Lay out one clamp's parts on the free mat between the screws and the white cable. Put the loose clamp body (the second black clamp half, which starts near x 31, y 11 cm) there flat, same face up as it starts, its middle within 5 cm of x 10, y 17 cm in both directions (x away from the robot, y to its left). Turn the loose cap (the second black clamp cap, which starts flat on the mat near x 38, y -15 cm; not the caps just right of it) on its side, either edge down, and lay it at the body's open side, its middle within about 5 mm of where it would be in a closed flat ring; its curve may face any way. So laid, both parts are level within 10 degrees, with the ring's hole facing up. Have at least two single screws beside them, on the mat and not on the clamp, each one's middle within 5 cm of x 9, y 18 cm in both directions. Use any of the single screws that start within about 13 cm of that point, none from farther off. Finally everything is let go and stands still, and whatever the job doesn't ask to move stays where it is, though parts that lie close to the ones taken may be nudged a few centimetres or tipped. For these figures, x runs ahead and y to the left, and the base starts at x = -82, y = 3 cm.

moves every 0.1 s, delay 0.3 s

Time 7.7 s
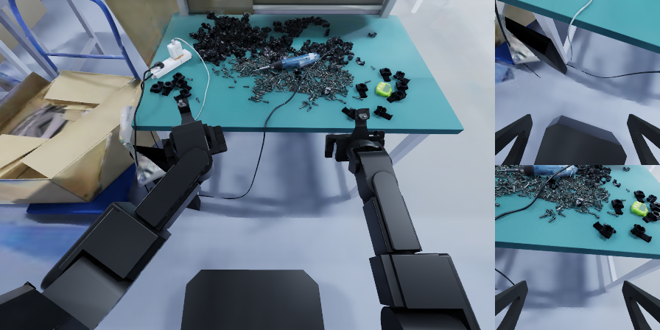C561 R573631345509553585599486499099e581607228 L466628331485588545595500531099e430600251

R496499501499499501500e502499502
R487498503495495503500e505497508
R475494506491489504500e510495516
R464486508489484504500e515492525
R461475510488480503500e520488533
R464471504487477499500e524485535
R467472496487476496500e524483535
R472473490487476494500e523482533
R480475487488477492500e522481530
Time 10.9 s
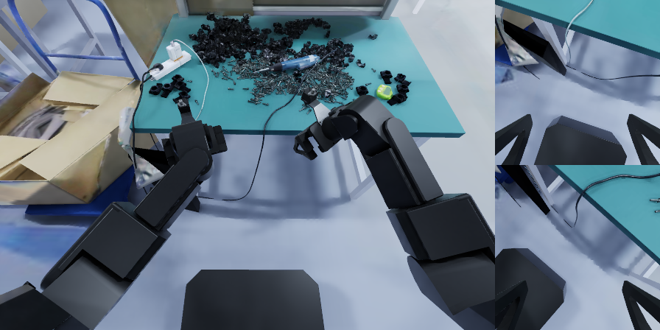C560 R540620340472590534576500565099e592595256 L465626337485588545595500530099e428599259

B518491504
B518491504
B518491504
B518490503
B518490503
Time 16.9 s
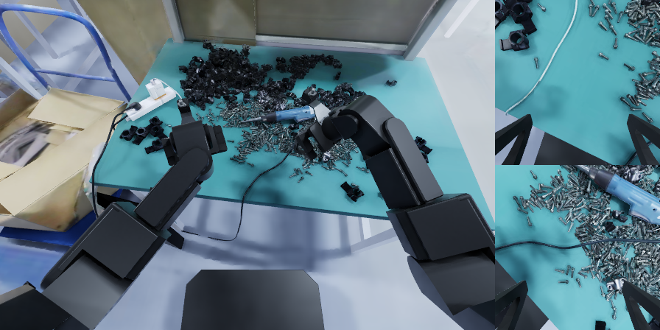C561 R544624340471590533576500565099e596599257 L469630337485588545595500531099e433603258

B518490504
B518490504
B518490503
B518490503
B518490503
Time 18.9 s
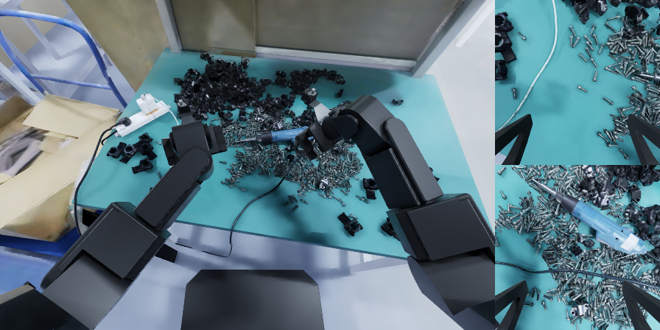C561 R547624339471590533576500565099e599599257 L471630336485588545595500532099e436603257

B518490503
B518490503
B518490503
B518490504
B518490504
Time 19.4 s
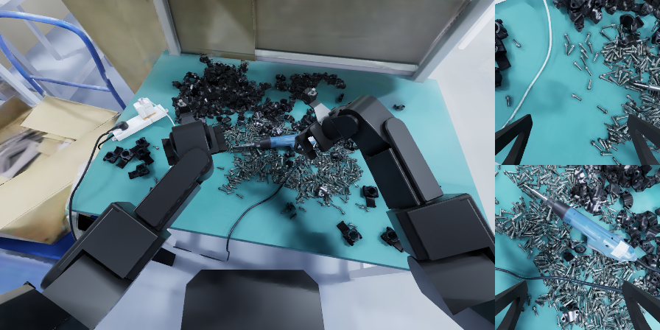C560 R542622340471590533576500565099e594596257 L467628338485588545595500531099e431600259

B518490504
B518490504
B517490504
B517490503
B517490503
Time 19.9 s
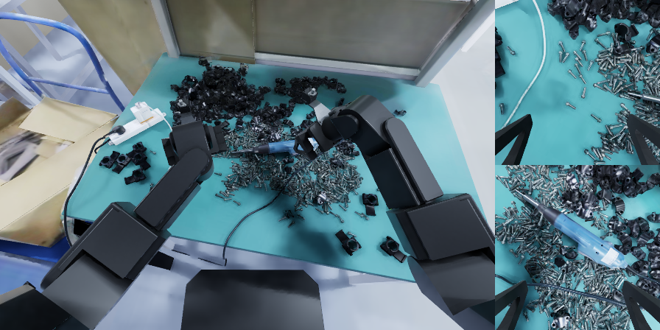C560 R539619338471590533575500566099e592593255 L463625334485588545595500532099e428597255

B518490504
B518490504
B518490504
B518490504
B518490503
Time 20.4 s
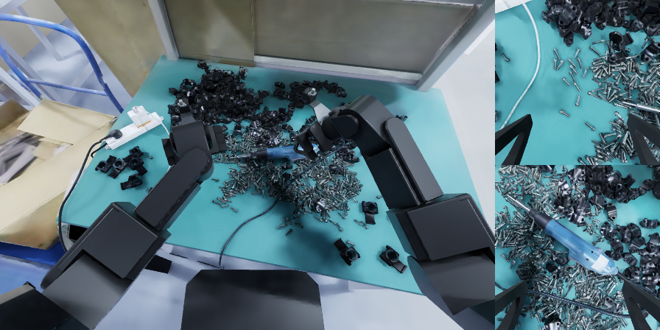C560 R542625343471590533576500565099e594600260 L467631340485588545595500531099e431604261

B518491503
B518491503
B518490504
B518490504
B518490504
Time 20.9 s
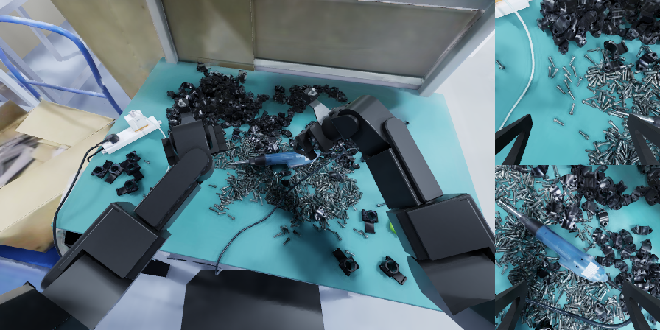C561 R542625338471590533575500566099e596600256 L467631334485588545595500532099e432604255

B518490504
B518490503
B518490503
B518490503
B518490504
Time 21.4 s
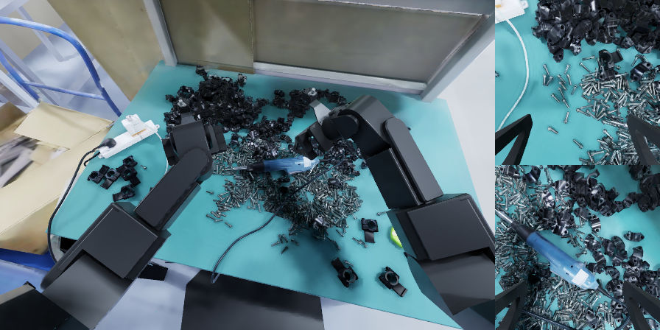C560 R545624338472590534576500565099e596599254 L469630336486588545595500530099e433603257

B518490504
B518490504
B518490504
B517490503
B517490503
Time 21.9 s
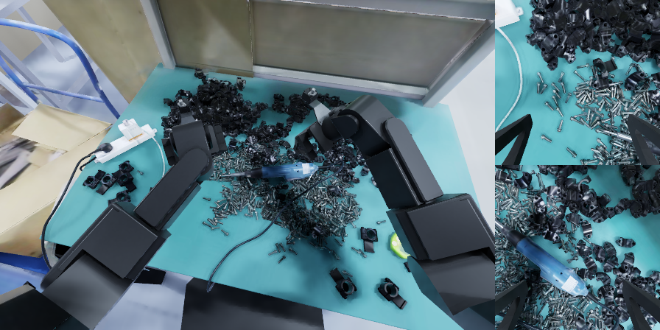C560 R540620338471590533575500566099e592595255 L464626334485588545595500532099e429599255

B517490503
B518491504
B518491504
B518490504
B518490504
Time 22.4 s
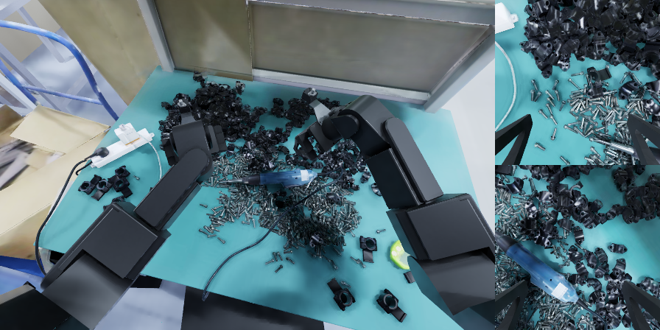C561 R539625343471590533575500566099e592599260 L464631339485588545595500532099e429603260

B518490504
B513492502
B509495501
B505497501
hold
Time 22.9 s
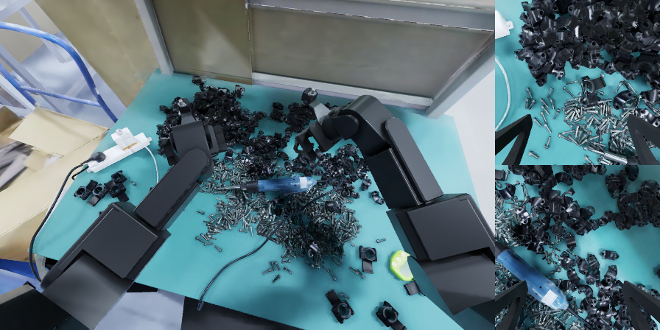C561 R543621339471590533575500566099e596595255 L468627335485588545595500532099e432599255

hold
hold
hold
R495508503498498498460 L502504501498496501460
R490518505497496496460 L505509502496492503460
R485529508494494495460 L511515505493490504460
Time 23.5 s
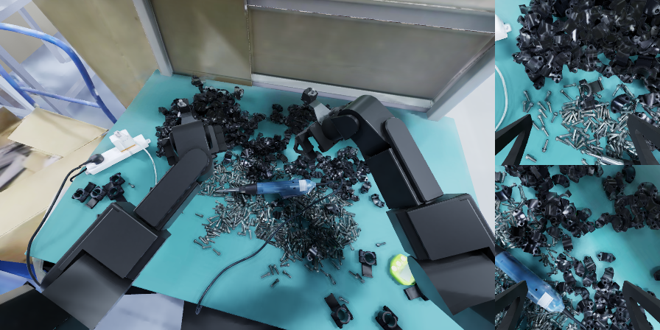C561 R545622337472590534577500564099e595596255 L469628335486588546595500530099e434601258

R483538507492493494470e492490526 L515520505491489504472
R483531505493494496486e493491522 L510517503493491504488
R487528503494495496500 L507517502493492504500
R488528503495496497500 L505517501493492504500
R485528503495495496500 L508516503493492504500
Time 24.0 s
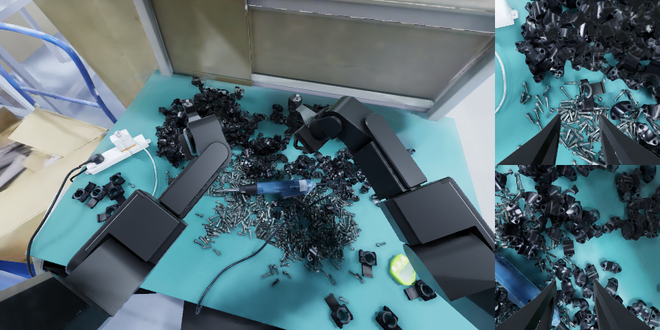C561 R539632341476594526569498572034e594594262 L472632337475590535589507545036e442600263

R487520502495497497500 L506511502496495503500
R491516501496498498500 L504511501496496502500e517500502
R493515501498498499500e495495510 L501513499497496502500e515501499
R493516500498499498500e496495509 L502513499496496501500
R496514499497499498500 L502512498496497500500
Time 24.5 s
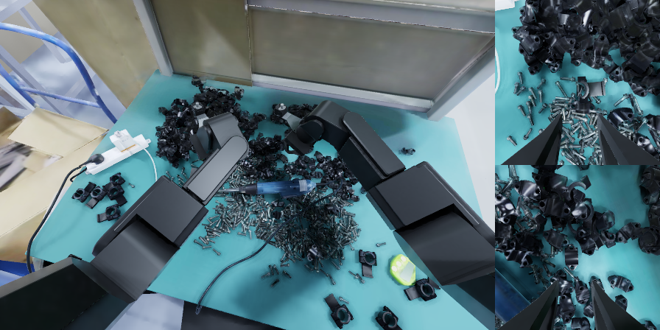C561 R536640343478595520565499576034e591592268 L474637338466590526583515554036e450599268

R498512500 L500508500497497500500
R497510500 L502506500498498500500
R495510499 L502507500
R493510499 L501509499
R493508499 L500508499
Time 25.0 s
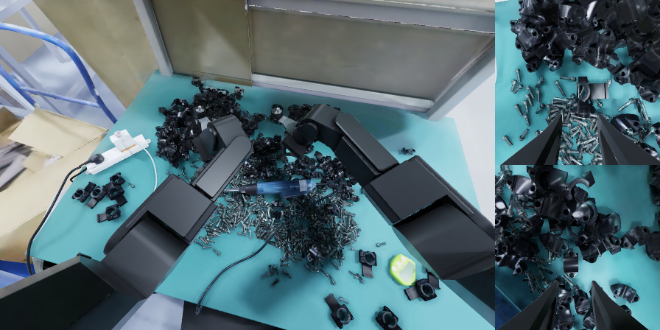C561 R535645344479596519564499577034e590590271 L474641339463590523581519556036e453599268

R494506498 L501506498
R495504499 L502504498
R495504499 L502503498
R495503499 L502503498
R495503499 L501502498
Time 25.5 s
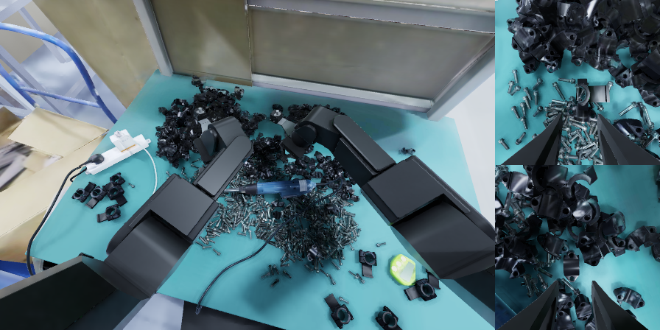C561 R535647344478596518564500577034e589590271 L474643339463590523580519557036e454599268

R495502499
R498501499
hold
hold
hold
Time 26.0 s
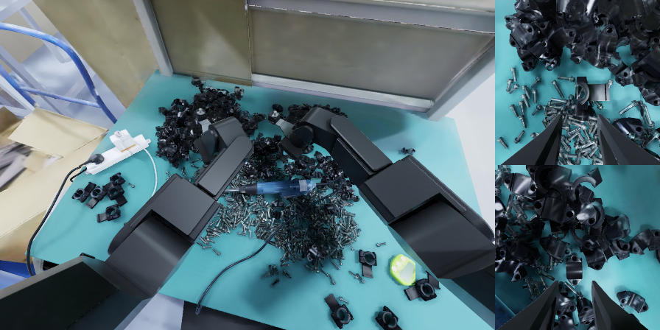C561 R534647343479596517564500577034e588591271 L474644339463591522580519557036e455599268

R500503500500499499500 L500503500
R499506500 L500506500500499501500
R499506500 L499506500
R499505500 L500506499500500501500
R499506501 L497506500
R499505501 L498506499
R499506500 L499506500
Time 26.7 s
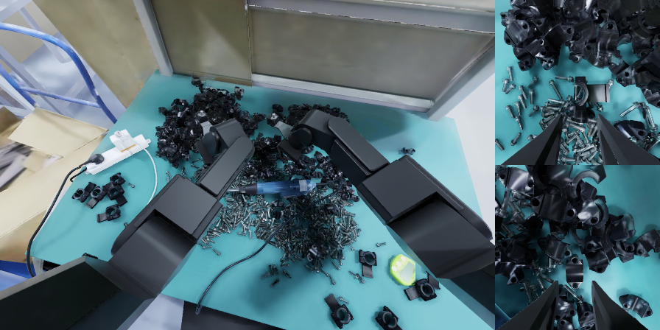C561 R533650343479596517563500577034e588591272 L474646339462590522580519557036e456599268

R499506500 L499506500501500501500
R499505500 L499506500
R499505500 L499507498e496497503
R499505501 L498508498e496497504
R499505501 L495504501500502503500
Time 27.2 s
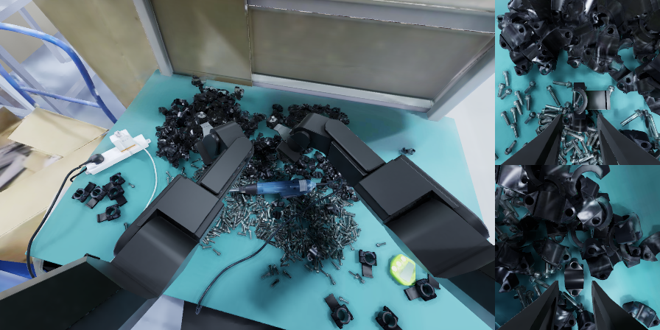C561 R533653343479596517563500577034e587591272 L473648341462589524579519558036e457599268

R499504501 L492503502
R499504501 L492503502
R499503500 L493502502
R499504500 L494501502
R500500500 L500500500
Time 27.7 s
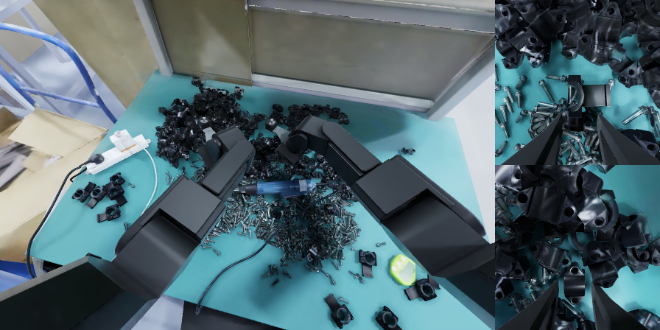C561 R533655344479596517563500578034e586591273 L475652339463590522580519557036e458599268

L500500500
hold
hold
hold
hold
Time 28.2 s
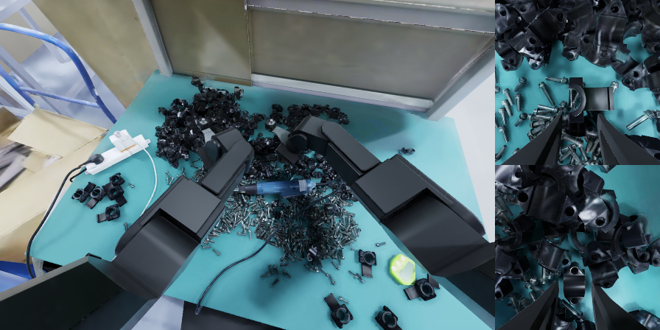C561 R533656344479596517562499578034e586590273 L474653339462590522580520557036e458599268

R499500500500500500494 L498498501
R499500500500500500494 L497498502
R498501500 L496497503
R498501500 L494497503
R499502500 L494497503
R499502499 L496497503e492496505
R499502499 L496497503e492496505
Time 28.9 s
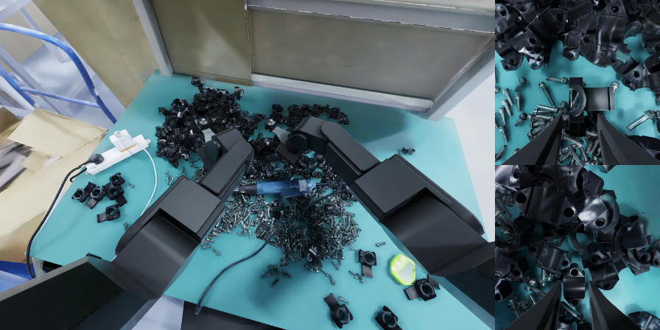C561 R532656344479596517563500578028e585590273 L474653339462590522580520557036e457599268

R499502499 L493494506502502502500
R500502499 L496497503
R499502499 L498499500
R500502499
R500502499
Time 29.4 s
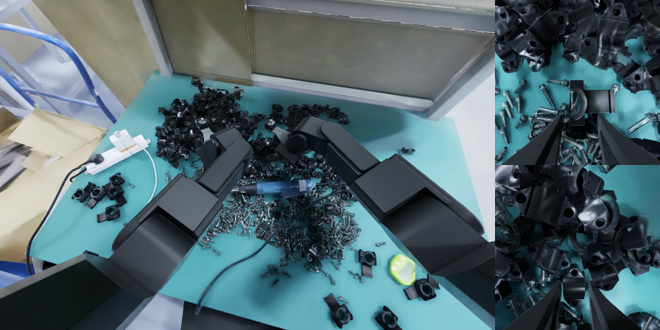C561 R532656344479596517563500578028e585590273 L472653339462590522580520557036e456599269

R499502499 L502499500
R499502499 L501499500
R500502499
R500502499
R500502499
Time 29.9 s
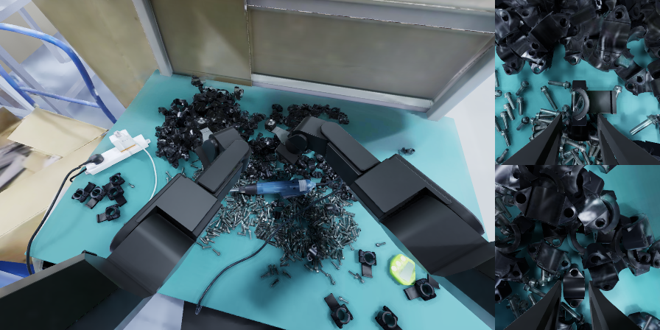C561 R532656344479596517563500578028e585590273 L472653340463590522580519557036e456599269

R500502499
R500501500
R500500500 L500499500
R500500500500500500485 L500499500499500500471
R500500500500500501485 L500499500499500500471
R499499500500500501492 L499498502500500500484
R500499500500500500492 L499498502
R500499500500500500492 L499498501
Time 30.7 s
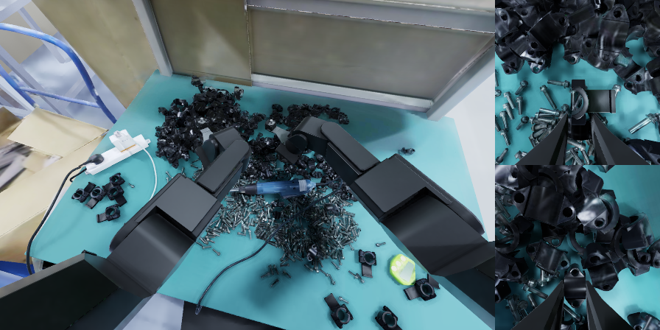C561 R532656344479596517563500578021e585590274 L473653339463590522580519556012e455599269

L499498501
R500494499 L499494501
R501490499 L499490501
R502479498 L495483497
R502469498 L493479493
R500462499502500503490 L489481489502505500490
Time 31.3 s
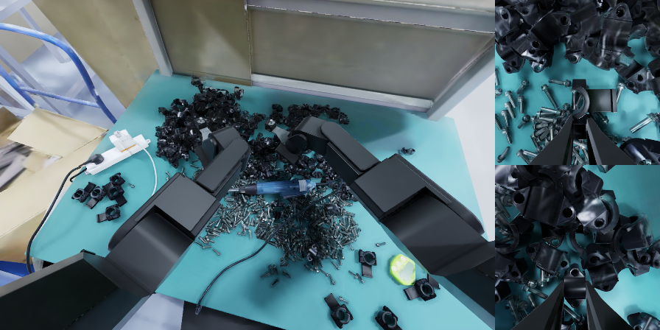C561 R533656344480597516563500578021e586590273 L472652339463591521580520557012e453598269

R504465497501501504490 L488485485502508499490
R502475494498503507490 L488494481501513498490
R498482494496505509490 L490500481501517498490
R494490493494506510490 L491501482501519497490
R489492491493506511490 L492501483501519496490
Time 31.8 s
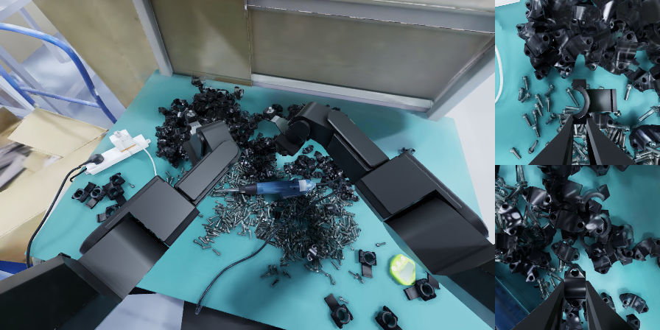C561 R529642343475596514563505577021e587591272 L466643336466590526585518549012e441598266

R486494490492507512490e500503495 L491500483501519497490
R481494490492506513490e499502496 L490500483500519497490e462492479
R485495491493505511490 L490500483500519497490e462489481
R484495490492506512490 L488499483501519498490
R482496488491506513490 L491501481500519497490
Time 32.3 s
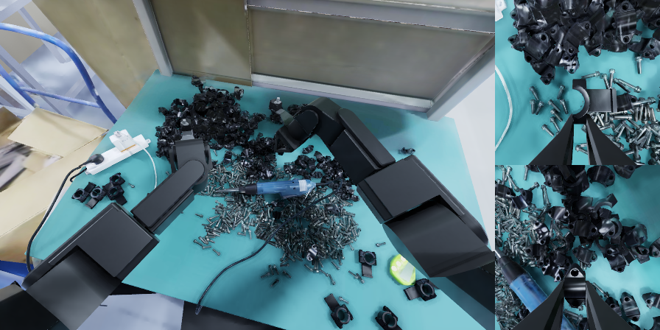C561 R525638341458590506569528567021e586592270 L461644330482592535598513517012e424598255

R484497489491506512490e499503495 L490502481500519497490
R486497491491507512490e501501496 L488501483501518498490
R490500491491505509490 L486500484501517498490
R490499491491506510490 L487501483500518497490
R487500489490506512490 L485501484500518498490
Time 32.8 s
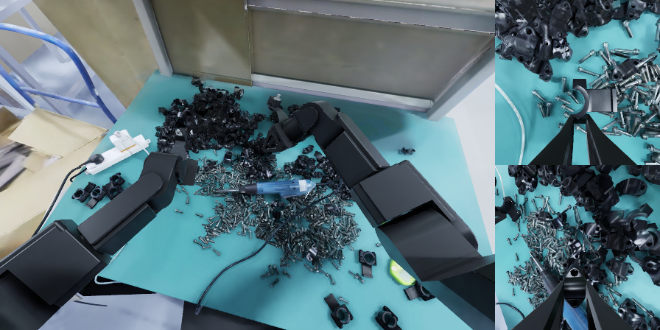C561 R515634337439579500566552555021e584594268 L456645324499591541598509481012e406590248

R484499488490506513490e497506491 L484501484500517498490
R486499490490507512490e499504493 L486501484500517498490
R489500490491506510490 L486503482499518498490
R488501488491506511490 L486504482499518498490
R484500487490506512490 L484506483499517499490
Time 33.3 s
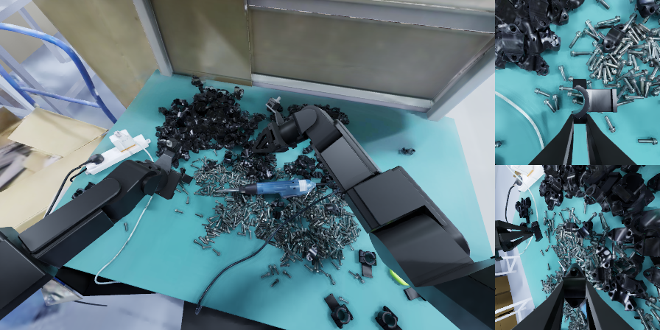C561 R508631335423564496558572539021e581597266 L451644318518590540586505449012e393579243

R485497490490507512490 L482508484498517499490
R487497492491507511490e497505491 L481507485499517500490
R488497491492506511490e498504491 L480505489500516500490
R494501491494503506490 L480505489500517500490
R497503492495502505490 L480506489499517500490
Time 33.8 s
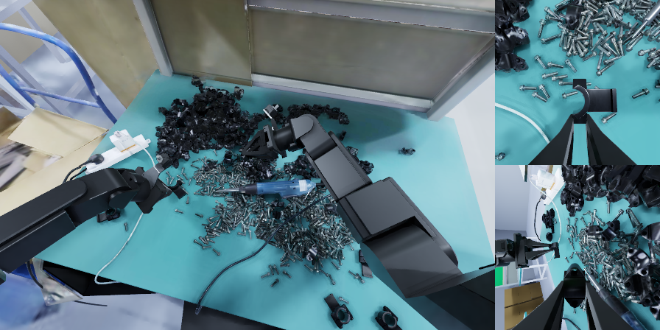C561 R500628332411546498544587521021e577599263 L448644309537588530563500422012e384569243

R497501494497501503490 L480506490499516500490
R499501497 L480506490500516500490
R501501497 L483511492500514500490
R501501497 L486514494499512500490
R502501497e507498500 L491511498499506500490
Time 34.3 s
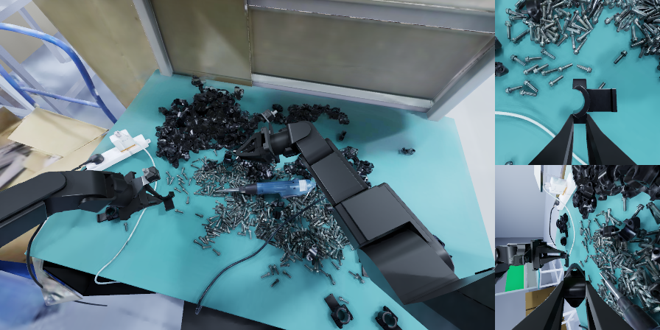C561 R497628330409540497539591515021e576600261 L442645303549586517532500405012e380561245

R502501497e508498500 L495511500499503501490
R504503497 L500512499500504500490
R506502500 L502513500499503499490
R506502500 L502512500499503499490
R504501500 L501511501
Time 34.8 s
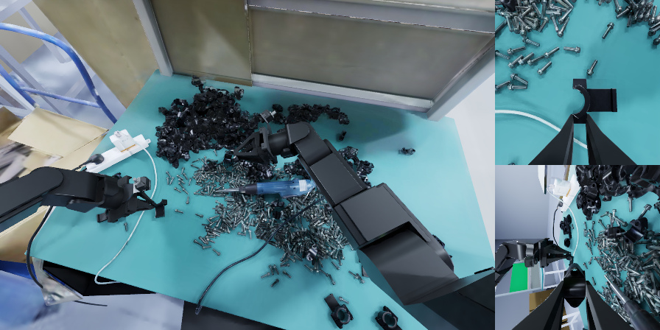C561 R496628329407538497537592514021e577600261 L437649301550586510518501402012e380560248

L501510500499502500490
L501511499
L502508500499501500490
L501506500
L501504500
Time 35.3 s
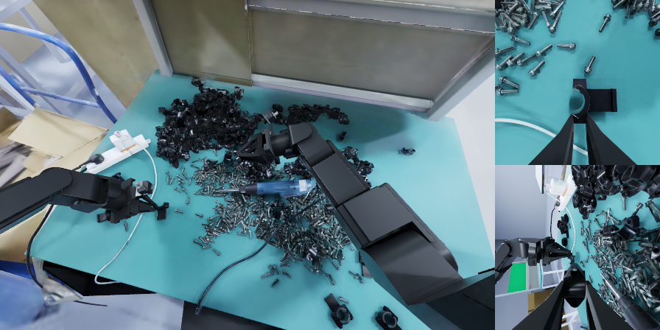C561 R497629329408539497538591514021e578600261 L438653301552585507514500401012e382562250

L501504500
L502504499
L502504500
L502502500
hold
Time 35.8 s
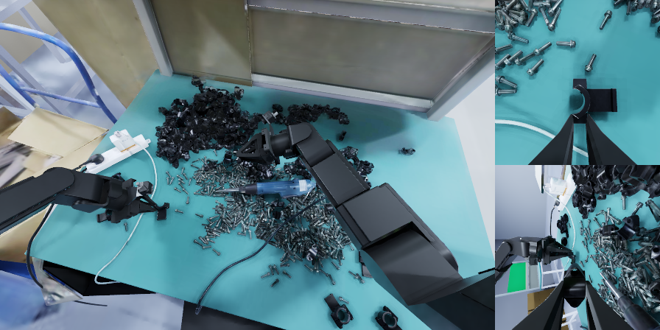C561 R497629329408539497539591514021e578600261 L437654301551585507513500401012e382562251

hold
hold
L500502500
L500505500498500501490
L501505500
L502503502
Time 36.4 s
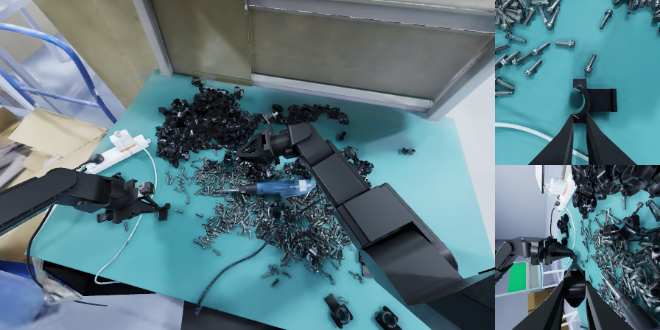C561 R497629329408539497538591514021e578600261 L438655301551586506513500401012e383563251

L500501500500500499518
L500500500500500499518
L499500500500500500516
hold
hold
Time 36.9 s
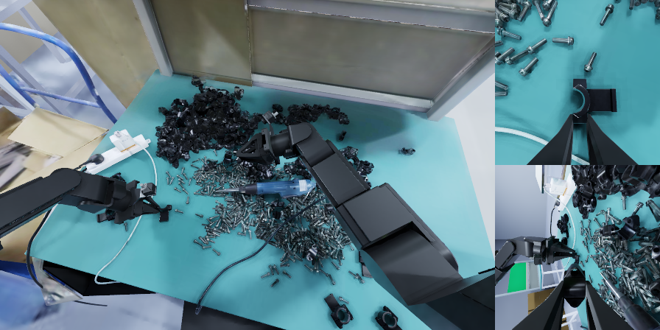C561 R497629329408539497538591514021e578600261 L438656301551586505513498401027e384564252

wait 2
L500494500
L500490501
L504482502
L507475504
L518468510
